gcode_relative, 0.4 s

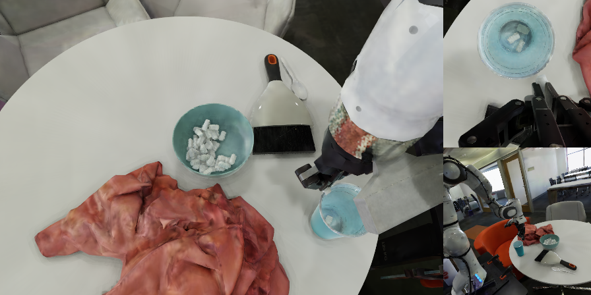R 443 -13 154, -4 2 -100, 89 46 -3, 9. Camera 599 162 606, 3 -45 -89, -100 -7 0

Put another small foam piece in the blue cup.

G91 G1 X-22.1 Y15.5 Z-0.5 A0.0 B-0.8 C4.2 S0.3
